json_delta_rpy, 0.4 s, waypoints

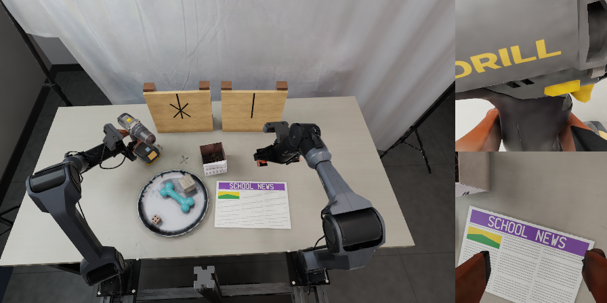R 300 -203 186, 21 22 -95, 18 -97 -18, 80. L 477 289 106, 71 -61 -35, -69 -68 -23, 46. Camera -130 -45 942, 53 -2 -85, -4 -100 0

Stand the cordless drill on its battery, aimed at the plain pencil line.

{"right": {"position": {"x": -64.9, "y": -130.7, "z": 9.3}, "rotation": {"roll": -4.8, "pitch": -14.7, "yaw": -24.3}}, "left": {"position": {"x": 7.2, "y": -4.0, "z": 30.0}, "rotation": {"roll": -1.0, "pitch": -4.0, "yaw": -0.3}, "grip": 0.20}}
